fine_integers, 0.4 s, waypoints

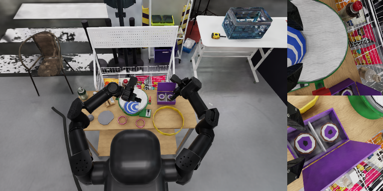R 627 -280 169, 22 36 -91, 86 -51 0, 58. L 554 21 229, 38 -15 -91, -36 -93 0, 70. Camera -147 -31 1361, 54 -1 -84, -2 -100 1
62678,-28043,16863,-24971,-14254,-5543,5781,55431,2097,22948,29419,-5505,6357,7014

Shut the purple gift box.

60962,-27413,21573,-25896,-12868,-6104,5666,55409,2087,22935,29422,-5511,6357,7000
